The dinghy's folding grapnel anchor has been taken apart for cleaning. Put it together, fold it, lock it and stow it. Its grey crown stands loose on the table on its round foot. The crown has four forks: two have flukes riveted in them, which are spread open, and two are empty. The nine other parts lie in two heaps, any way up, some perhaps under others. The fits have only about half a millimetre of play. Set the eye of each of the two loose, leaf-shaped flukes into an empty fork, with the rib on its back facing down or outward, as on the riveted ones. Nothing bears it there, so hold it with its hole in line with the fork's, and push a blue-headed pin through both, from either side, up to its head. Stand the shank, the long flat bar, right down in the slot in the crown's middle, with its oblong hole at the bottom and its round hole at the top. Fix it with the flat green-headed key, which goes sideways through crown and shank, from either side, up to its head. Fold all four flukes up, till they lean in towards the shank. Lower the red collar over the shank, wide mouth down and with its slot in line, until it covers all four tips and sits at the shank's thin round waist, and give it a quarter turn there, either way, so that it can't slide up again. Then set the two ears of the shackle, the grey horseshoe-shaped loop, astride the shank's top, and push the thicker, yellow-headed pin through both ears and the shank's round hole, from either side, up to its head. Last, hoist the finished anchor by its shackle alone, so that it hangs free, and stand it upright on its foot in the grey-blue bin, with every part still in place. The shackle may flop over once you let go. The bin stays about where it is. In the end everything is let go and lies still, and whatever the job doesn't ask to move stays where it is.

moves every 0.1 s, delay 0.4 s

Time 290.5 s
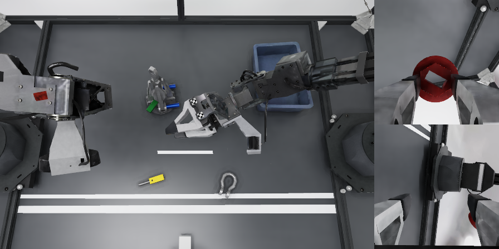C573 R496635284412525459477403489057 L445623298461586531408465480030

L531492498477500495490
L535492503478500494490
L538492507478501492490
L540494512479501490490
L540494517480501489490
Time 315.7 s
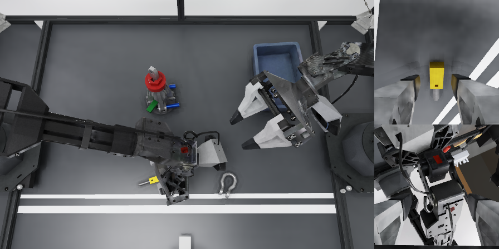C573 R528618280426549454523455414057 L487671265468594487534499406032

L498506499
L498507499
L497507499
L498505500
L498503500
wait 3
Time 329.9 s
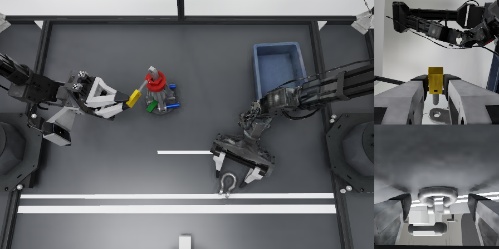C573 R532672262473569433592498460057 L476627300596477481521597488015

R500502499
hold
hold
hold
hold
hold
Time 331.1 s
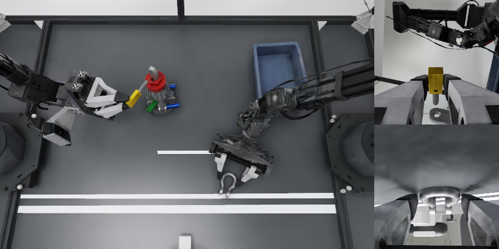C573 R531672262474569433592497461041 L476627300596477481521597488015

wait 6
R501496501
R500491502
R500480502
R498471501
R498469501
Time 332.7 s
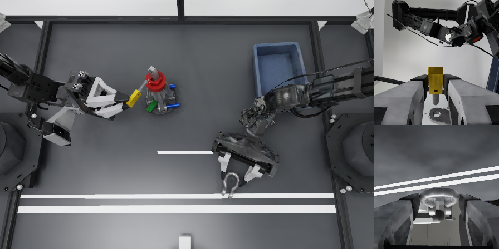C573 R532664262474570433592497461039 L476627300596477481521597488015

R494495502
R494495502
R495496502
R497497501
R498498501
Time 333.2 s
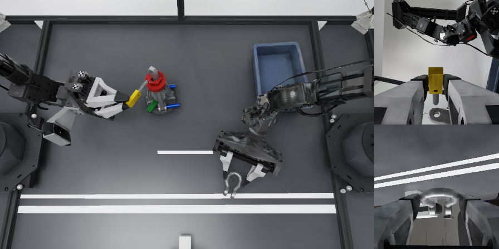C573 R533662262475570433592497462039 L476627300596478481521597488015

hold
hold
hold
hold
hold
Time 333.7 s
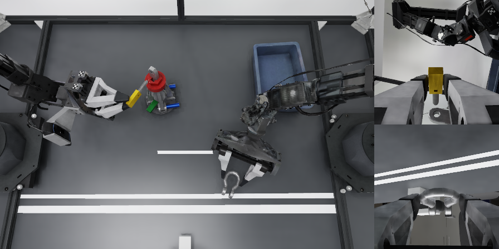C573 R532660262474569433592498461039 L476627300596478481521597488015

R497495501502497502490
R494488501503493505490
R490481503506488508490
R488477505508485510490
R488477507510484510490
R490478509512483510490
R490480511514483510490
R490482512515484510490
R490484514516485509490
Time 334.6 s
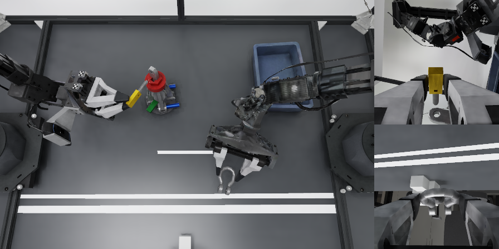C573 R527652264476572435596510475039 L476627300596478481521597488015

R489484516517485509490
R488486518518486509490
R487487521519487509490
R486487523519488509490
R485486523520488509490
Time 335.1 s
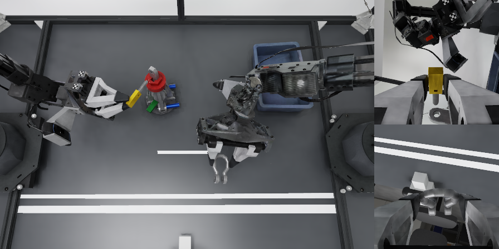C573 R523645271478582447597525500039 L476627300596478481521597488015

R483484525521488509490
R483483526521489509490
R482482527521490509490
R481480528521490509490
R480477527521490509490
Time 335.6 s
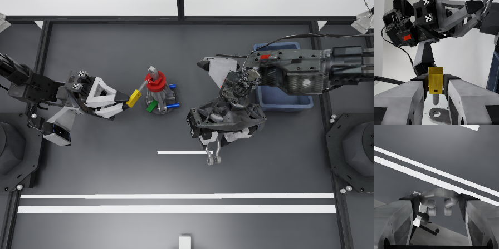C573 R517640282476591467592533523039 L476627300596478481521597488015

R480475527522490509490
R479473527522491509490
R479472527522491509490
R478470527522491509490
R478469527522491510490
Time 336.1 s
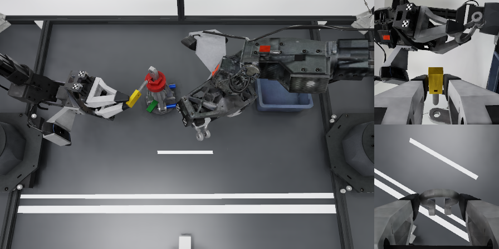C573 R511633293470595489585532541039 L476627300596478481521597488015

R477469525522491509490
R477469525523491509490
R476470522523491509490
R475472520523491508490
R475476518521490507490
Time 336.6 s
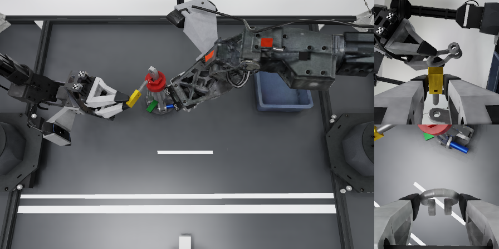C573 R503622307458589515576525560039 L476627300596478481521597488015

R475482513519490506490
R479487509515492505490
R480490506513492504490
R481493503512492503490
R483495502511493502490
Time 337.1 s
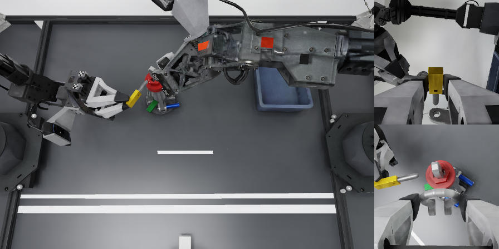C573 R494612316446577535567513573039 L476627300596478481521597488015

R484494499510494503490
R486496499508494502490
R487498499507494502490
R488501499507495502490
R489502499507495502490
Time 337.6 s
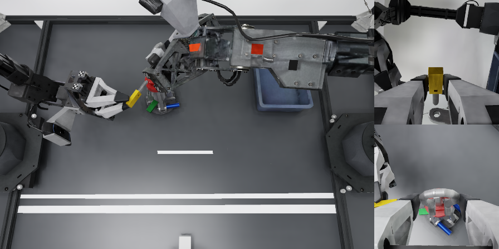C573 R489609319441569541562506579039 L476627300596478481521597488015

R492503497505496501490
R494504496503497500490
R496504495502497499490
R496503496
R496503495
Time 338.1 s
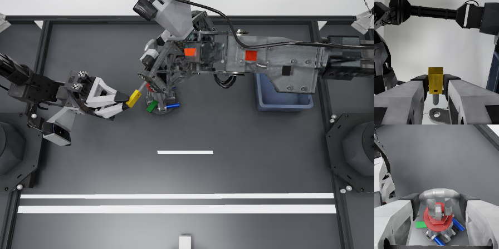C573 R486608320437564544558501582039 L476627300596478481521597488015

R496503496
R496501496
R498501497
hold
hold
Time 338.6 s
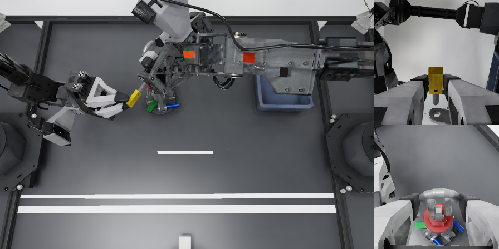C573 R485609320437564544557500582039 L476627300596478481521597488015

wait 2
R500504501499501500490 L498500501499501500490
R500508502 L496500501498501500490
R500508501 L497500501
R501509503 L498501501
R501509504498503500490 L499502500
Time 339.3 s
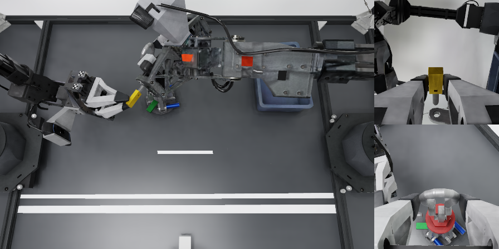C573 R485609319436563543555499583039 L476627300596477481521597488015

R501510504498503499490 L498502501
R502511504 L498502501
R502510504 L499502501
R501509504
R502507504
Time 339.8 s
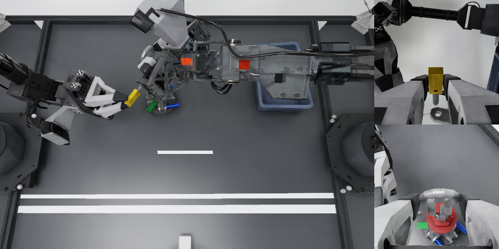C573 R484612319436564543556500583039 L475627300595477480521597487015

R502504503
R502503503
R502502503
R502502503
R501501503
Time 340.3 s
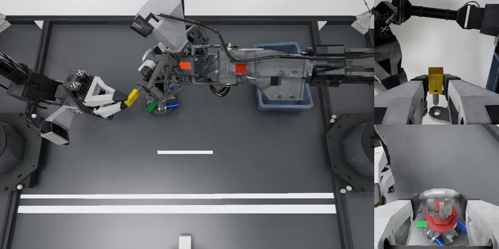C573 R484615319437565543556499583039 L475627300595477481521597487015

R501501503
R501502502
R501502502
hold
hold
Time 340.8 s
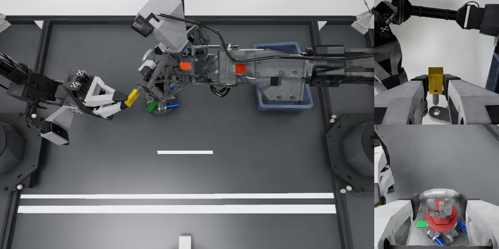C573 R484615319437565543557500582039 L475627300595477481521597486015

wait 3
L501500501
R500500500 L502499501
R500502501 L502500503
R500503500 L503500504
R499505500 L503500504
R499504501 L502500504
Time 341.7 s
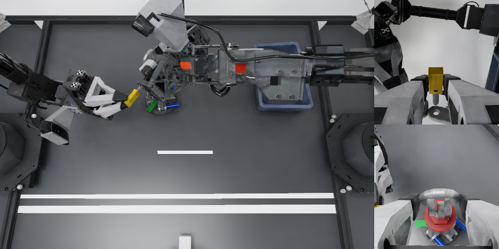C573 R485615320437565543557500582039 L475627300595477481520597486015

R500506500 L502499503
R500507500 L502499503
R500506501 L502499503
R500506501 L502499503
R500508500
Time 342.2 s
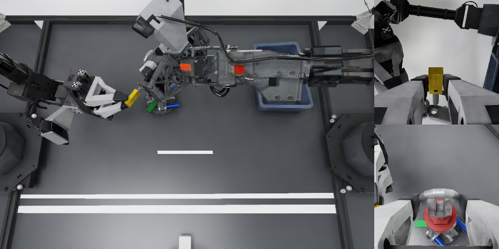C573 R484617320437565543557500582039 L475628300596478481520597485015

R500506500
R500504500
R500504500
R500503501
hold
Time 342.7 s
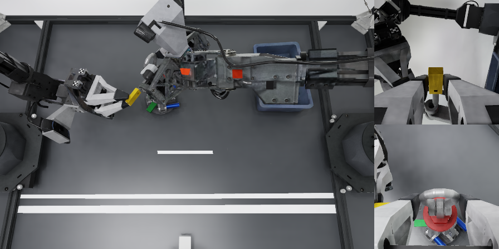C573 R484620320437565543557500582039 L476627301595477481520597486015

hold
hold
L501500501500500500505
L502500502
L502500503
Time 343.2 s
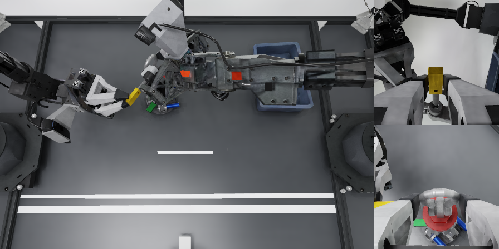C573 R484621320437565543557500582039 L476627301595477481520597486015

L502500503
L502499503
L502500503
L502501503
L502500503
L502500502
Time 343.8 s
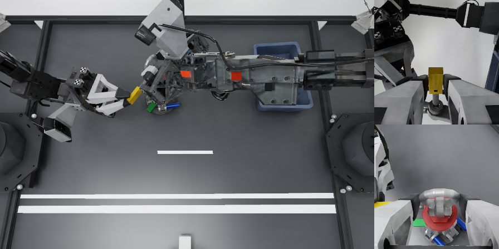C573 R484621320437565543557500582039 L476627302595477481520597486015

L502500502
L503500504
L503500506
L503500505
L503499504
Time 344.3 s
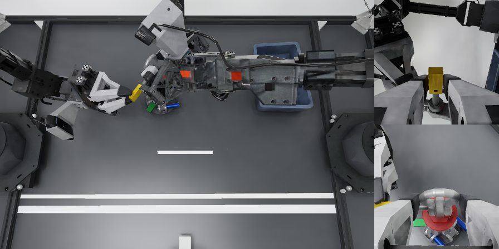C573 R484621320437565543557500582039 L477627303596477481520597486015

L504500506
L503500504
L503499504
L504500506
L503499505
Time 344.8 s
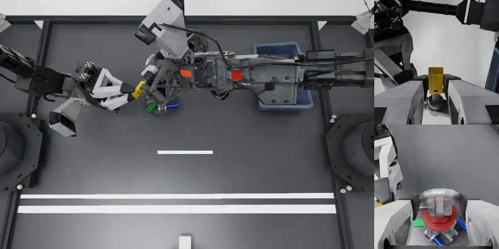C573 R484621320438565543557500582039 L479627306595477481520597486015

R499499498 L500500500
R500500498 L500500500
R500501498
R499500498
R499500497 L501500501500500500506
